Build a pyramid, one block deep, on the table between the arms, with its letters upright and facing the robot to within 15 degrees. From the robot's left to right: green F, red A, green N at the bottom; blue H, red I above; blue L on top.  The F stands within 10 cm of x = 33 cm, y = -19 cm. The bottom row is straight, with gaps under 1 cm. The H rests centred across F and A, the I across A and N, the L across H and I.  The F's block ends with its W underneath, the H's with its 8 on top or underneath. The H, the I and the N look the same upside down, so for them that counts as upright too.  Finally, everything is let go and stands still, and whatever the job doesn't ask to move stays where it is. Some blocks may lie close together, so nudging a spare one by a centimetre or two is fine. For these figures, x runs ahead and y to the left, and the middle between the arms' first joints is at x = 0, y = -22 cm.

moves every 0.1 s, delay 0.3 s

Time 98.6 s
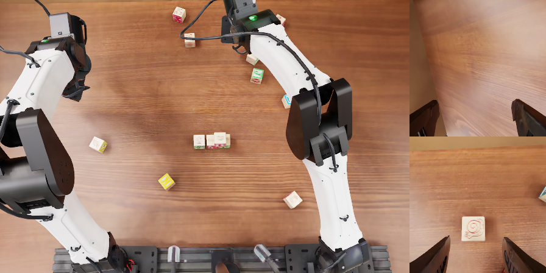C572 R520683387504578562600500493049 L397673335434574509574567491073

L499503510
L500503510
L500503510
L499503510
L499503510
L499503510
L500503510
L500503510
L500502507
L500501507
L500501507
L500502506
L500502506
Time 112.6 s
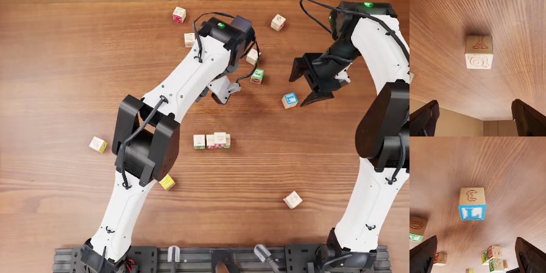C572 R556681338464592484529495404073 L483678346453585523455500411073

R498497504502499504500 L503509491495502501500
R498498505503499504500 L503509491495502501500
R498498505503499504500 L503509491495502500500
R498498505502499504500 L503509491496502500500
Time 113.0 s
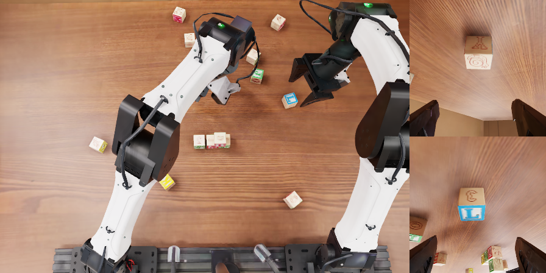C572 R556681338463592484529495404073 L483678346453585523455500411073

R498498504502500503500 L503509491495502501500
R499498505503500503500 L502508491495502501500
R499498505502500503500 L503507491496502500500
R499498504502500503500 L503507492496502500500
R499498504502500503500 L502507491495502501500
R499498504502500503500 L503507491495502501500
R499498504502500503500 L503507492496502500500
R499498505502500503500 L503507492496502500500
R499498504502500503500 L503507491495502501500
R499498504502499503500 L503507491495502501500
R499498504502499503500 L503507492496502500500
R499498504502499503500 L503507492496502500500
R499498505502500503500 L503507491496502500500
R499498505502500503500 L503507491496502501500
R499498505502500503500 L503507491495502501500
R500498505502500502500 L502505494497502500500
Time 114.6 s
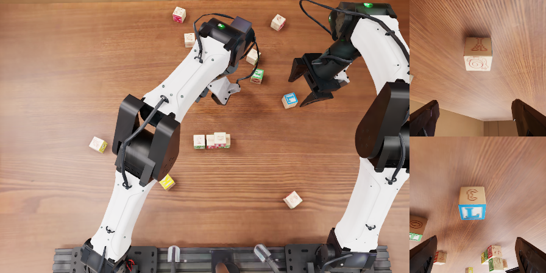C572 R555681338463591484529495404073 L483679346453585523455499411073

R500498505502500502500 L501502499499501500500
R500498504502500502500 L500500500500500500500
R500499504502500502500
R501499504
R501498503
R501499503
R501499504
R501499503
R501499503
R501499503
R501499503
R501499503
R501499503
R500499503
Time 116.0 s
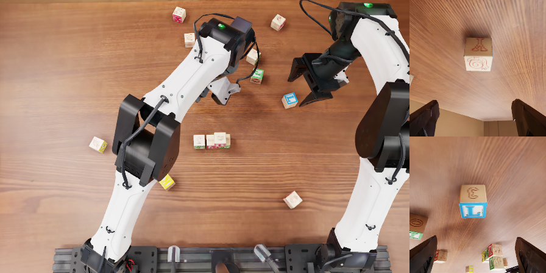C572 R555681338462591484529496404073 L483679346453585523455499411073

R500499503
R500499503
R500498503
R500498503
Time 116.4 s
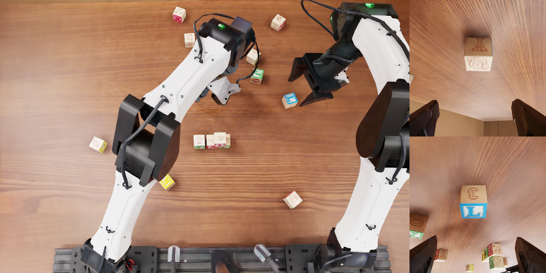C572 R555681338461591484529496404073 L483679346453585523455499411073

R500498502
R500498503
R500498502
R500498502
R500498502
R500498502
R500498502
R500498502
R500498502
R500498502
R501509503501499500500 L502513498498499500500
R503521504 L504525497497498501500
R503530501 L505537497496498501500
R502536494497499500500 L505544497497498500500
R500533489495499500500 L504537496
R500528489495499500500 L502532493497499500500
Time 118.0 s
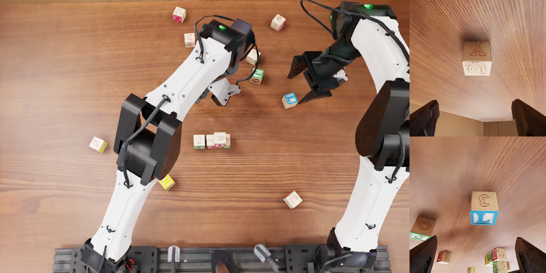C572 R555684341461591489530501404073 L483682346452585521455497411073

R500518490496499500500 L501523492497499500500
R500511491497499500500 L501517492497499500500
R500507491 L501512492497499500500
R500506492 L501510493
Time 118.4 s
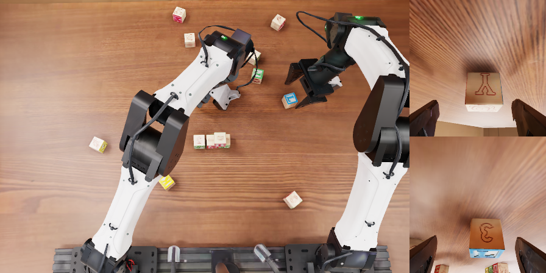C572 R556693341461591488530500405073 L484691347453585521456498410073

R500506491497500500500 L501510493
R500506492497500500500 L502510493
R500506491497500500500 L502510493
R500505492497500500500 L502510493
R500505492497500500500 L501510493
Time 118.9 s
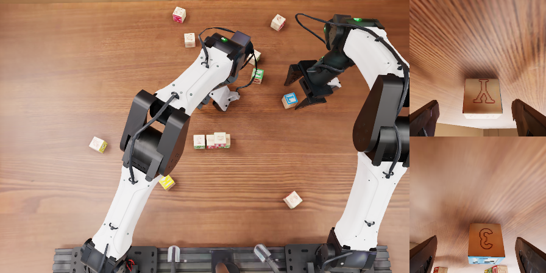C572 R556694341461591487531500405073 L484692347452585521456497410073

R500505492 L502510493
R500505492 L501510493
R500505492 L502510493
R500505492 L501510493
R500505492 L501510493
R500503494 L501510493
R500502496 L502510493
R500501498 L501510493
R500501498 L502510493
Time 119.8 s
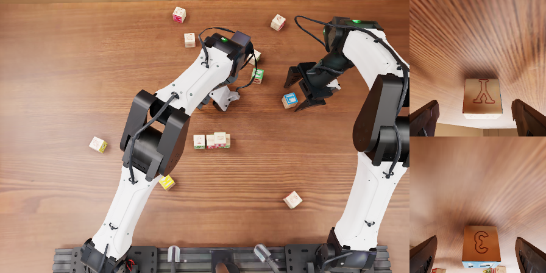C572 R556695340461591486531498405073 L484692347452585521456497410073

L501510493
L502510493
L502510493
L502510493
L501510493
L502510493
L501509494
L501508494
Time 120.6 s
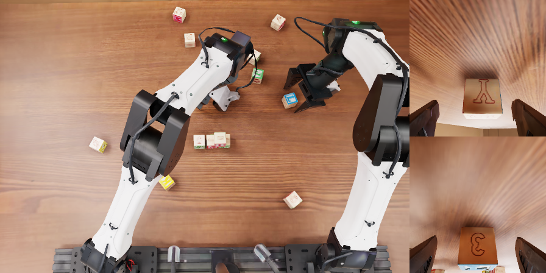C572 R556695339461591485531498405073 L484693347452585521456497410073

L501508494
L501507494
L501507495
L501507495
L502510492
L503514490497499500500
L503512490497499500500
L502508493
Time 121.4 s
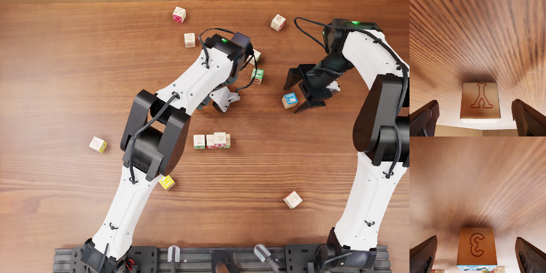C572 R556695339460591485531498405073 L484694346452586520456497410073

L501507494498499500460
L500506494498499500460
L500507494498499500460
L500507494498500500465
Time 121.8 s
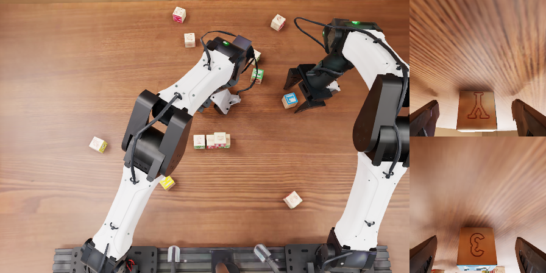C572 R556695339460591485531498405073 L484695345452586519456496410063

L500506494498500500470
L500506494498500500471
L500507494498500500471
L501482497500500499490
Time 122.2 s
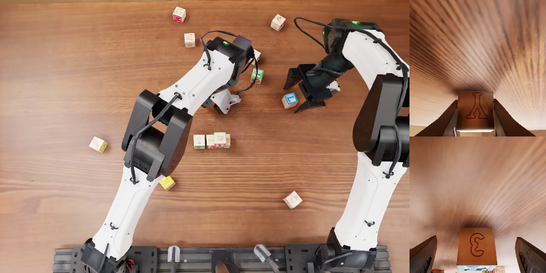C572 R556695339460591485531498405073 L484695345452586519457496410030

L503457500502500497490
L501441496501497490490
L501429496503494481490
L503434484501491469490
L504442476499489460490
L505456466495488455490
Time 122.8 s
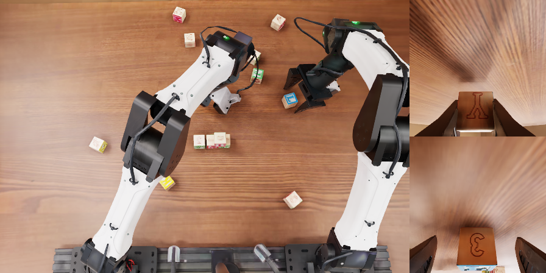C572 R556695339460591485531498405073 L484689343453587515457493410030

L509468460491489453490
L515476457489490451490
L518478456489491450490
L519477456489491449490
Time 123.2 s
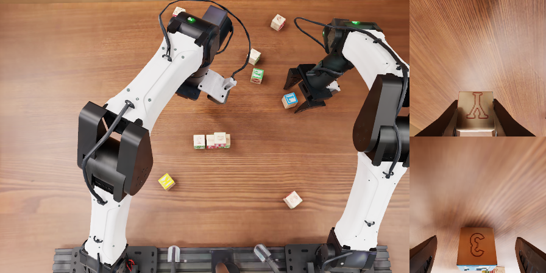C572 R556695339460591485531498405073 L483673336485598511467506406030

L520476456489491449490
L521478458490491448490
L520479458490492448490
L519484460490493452490
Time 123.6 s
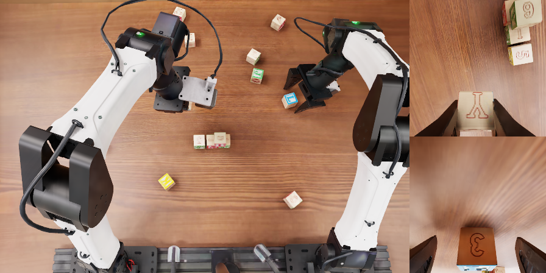C572 R556695339460591485531498405073 L483671324530595502483508402030

L517487464490494456490
L515493473492496466490
L511498480494497475490
L508500488497498483490
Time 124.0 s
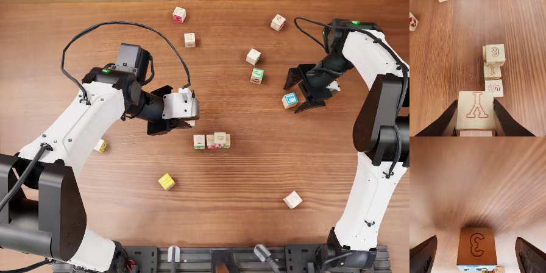C572 R556695339460591485531498405073 L487673313569573501497504400030

L504504491497499489490
L502500494497499492490
L501499495497500494490
L501497495498500495490
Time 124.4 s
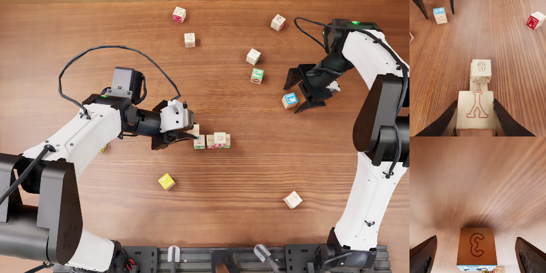C572 R556695339460591485531498405073 L490676308582557501501501400030

L500497496498500496490
L500497496499499496490
L500497496499499496490
L500497496498499496490
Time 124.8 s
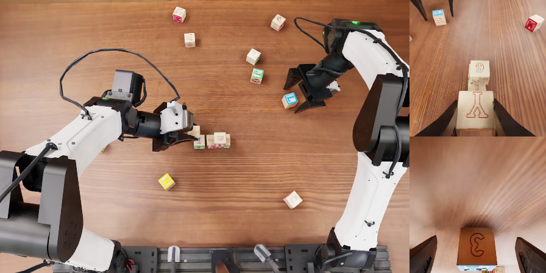C572 R556695339460591485531498405073 L490677308584555501501500400030

L500495496498500496490
L500495497499500496490
L500495497499500496490
L500495497499500496490
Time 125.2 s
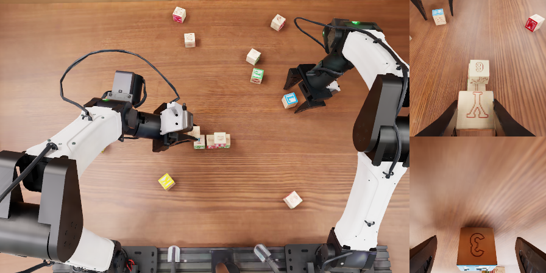C572 R556695339460591485531498405073 L490678307584555501501500400030

L500495497499500496490
L500495497499500496490
L500495497499500496490
L500496497499500497490
L500497497
L500499497
L500499498
L500499497
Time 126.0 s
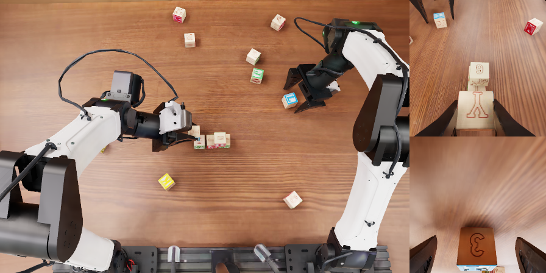C572 R556695339460591485531498405073 L490677307585553501502499400030

L500500498
L499500498
L499500497
L499499498
L500499498
hold
L507503497
L515506495
L519512494
L522516492
L515520494496499501490
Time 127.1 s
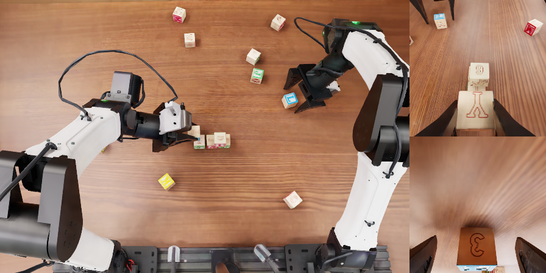C572 R556695339461591485531498405073 L491677308585552502502500400030

L509525495495498502490
L505524496495498503490
L504521496496499503490
L503513498498499502490
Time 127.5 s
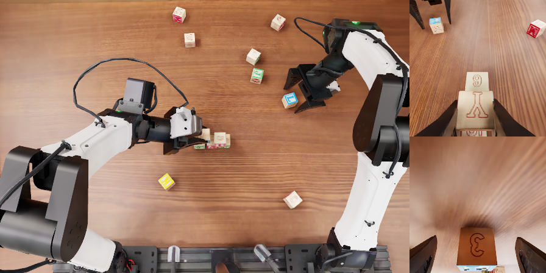C572 R556695339461591485531498405073 L497681307587550502501502400030

L502509498
L502506498
L502505498
L502505498
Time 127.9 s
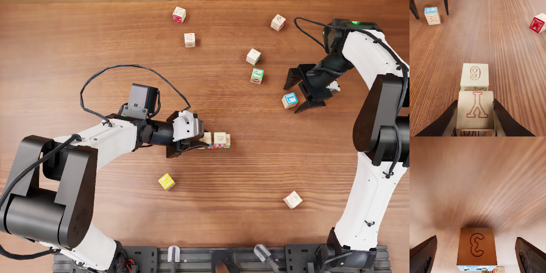C572 R556695339461591485531498405073 L497686306586550501502499400030

L502505498
L502505499
L502504499
L502504499
L502503499
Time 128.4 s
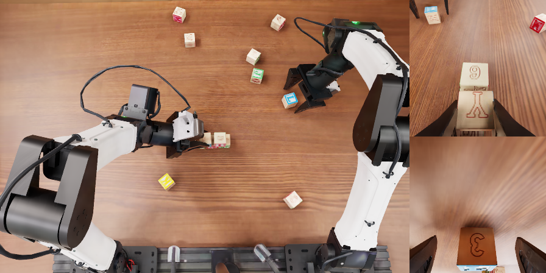C572 R556695339461591485531498405073 L497686306586550502502499400030

L501503499
L501503499
L501503499
L501503499
L501503499
L501503499
L501503499
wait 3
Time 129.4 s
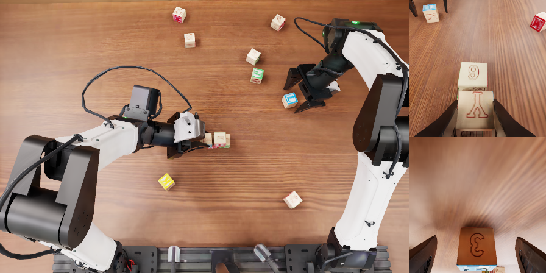C572 R556695339461591485531498405073 L498687306586551501502499400030

hold
R500499500500500500460 L500500500500500501535
R500500500500500500460 L500500500500500501535
R500500500500500500460 L500500500500500500527
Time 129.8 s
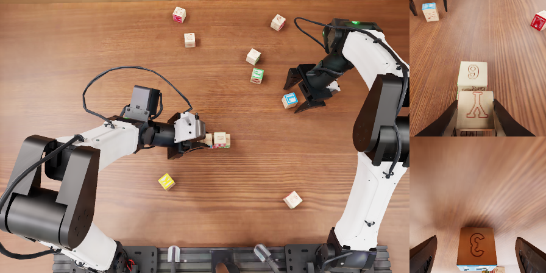C572 R556695339461591485531498405073 L498687306586552502503499400030

R500500501500500500466
R500500500500500500471
R500500501500500500471
R500500501500500500471
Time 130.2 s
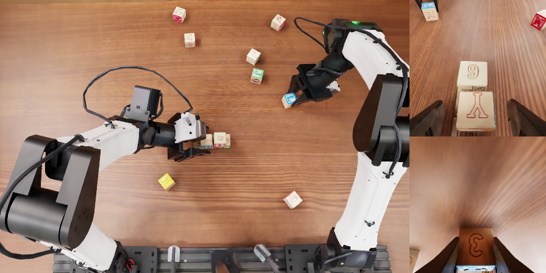C572 R556695339461591485531498405030 L498687306585552502503499400064

R501475504503500500490 L500483503502500499510
R501450508506500499490 L501466506504500499510
R490437499509492493490 L500450507504500499505
R480432493515483487490 L501436512507500498500
R469441484519474480490 L482446521508491498500
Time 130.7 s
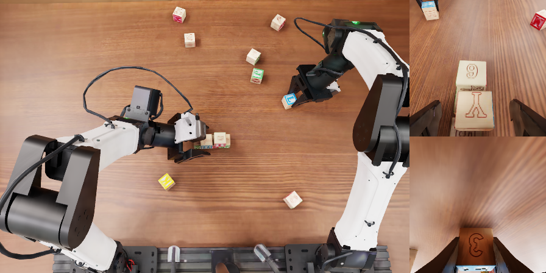C572 R556694337460590482531495405030 L497687304585553500503496400071

R462455477522467475490 L462462527506482499500
R464470470523466472490 L448483531502477500496
R469476468524466471490 L444498529500476500500
R472477468526468471490 L450506524499481501492
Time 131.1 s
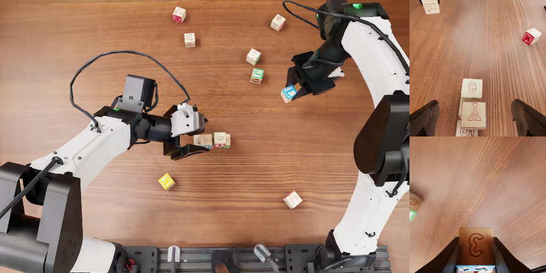C572 R548675334475596490546503411030 L495674306585552504506498400073

R473477469529469472490 L455505521500485501494
R473479470531471473490 L464502518500490501492
R473481470532473474490 L469501516501494501494
R471483471535476476490 L481497513503498501500
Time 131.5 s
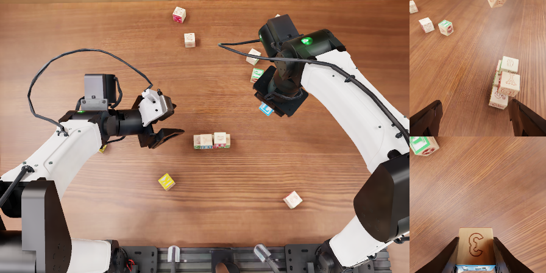C572 R532668322500599513578508437030 L478673315582552525530498405066

R471484472537477479490 L489491512506500501500
R470485472539480482490 L495490509505501500500
R469486472540481484490 L495490508504500500500
R472491474538485487490 L495490508504500500500
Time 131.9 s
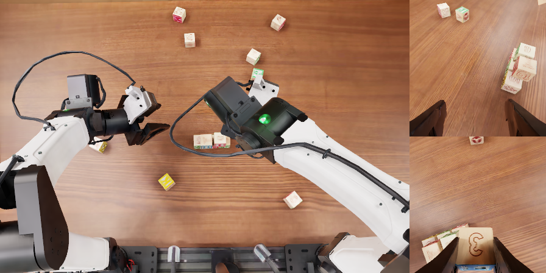C572 R518664309509587549595507470030 L471676318579553529537495407059

R477495476535489490490 L495490508504500500500
R488502485527494492490 L495490508504500500500
R495510491520498492490 L495490508504500500500
R503518498512500491490 L495490508504500500500
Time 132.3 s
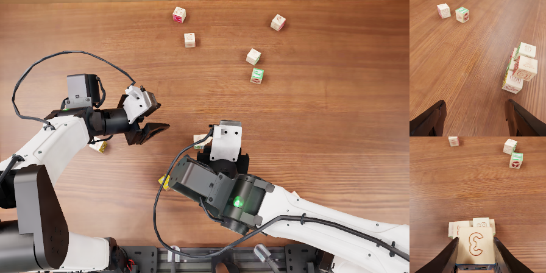C572 R502664298498561579600507497030 L470676318579553529537495407059

R505522499507501491490 L497492506504500500500
R505514499504501493490 L499495503
R503507499503500494490 L500496501
R501502499502500496490 L500496501
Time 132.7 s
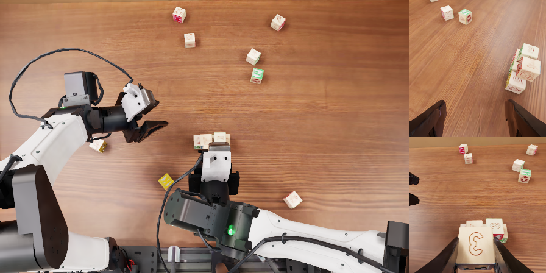C572 R499667294495545589600505503030 L469675319579553530537497407059

R500502499502500496490 L500496501
R500502499502500497490 L500496501
R500502499502500497490 L500496501
R500502499502500497490 L500497501
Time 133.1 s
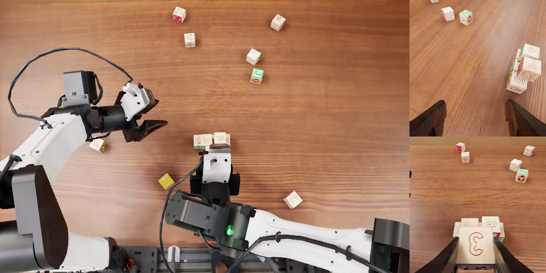C572 R500669295497544590600503502030 L469674320579553531537498407059

R500502498502500497490 L500497501
R500502498502500497490 L500497501
R500503499501500497490 L499497501
R500502499501500497490 L499497501
R500502499 L500497501
R500502499 L500498501
